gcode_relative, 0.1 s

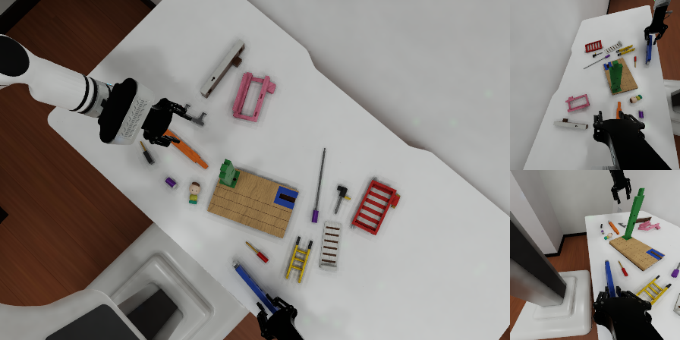R 188 -172 48, 5 71 -70, 100 -9 -2, 23. L 340 220 164, 33 -37 -87, -94 -22 -26, 49. Camera 319 -14 843, 9 9 -99, 68 -73 0

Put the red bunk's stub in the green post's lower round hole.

T1 G91 G1 X5.3 Y8.6 Z17.3 A1.6 B1.6 C-0.8 S23.2
T2 G91 G1 X0.0 Y0.0 Z0.0 A0.0 B0.0 C0.0 S49.6
